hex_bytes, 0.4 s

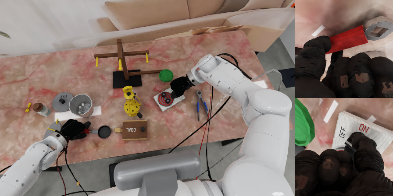R 157 868 421, 13 99 1, 97 -13 19, 10, tips 20 -133 194, 12 -159 193, 8 -122 130, 21 -121 123, 31 -118 111. L -320 898 215, 49 87 -3, 4 2 100, 17, tips -2 126 187, -6 161 189, -1 122 125, 9 123 120, 18 125 100. Camera 914, 0 91 41, 100 0 0

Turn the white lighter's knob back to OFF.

7FD80580881C9C64EFFFF800800800800800800800800800800800800800800800800800800800800800FFF800800800800800800800800800800800800800800800
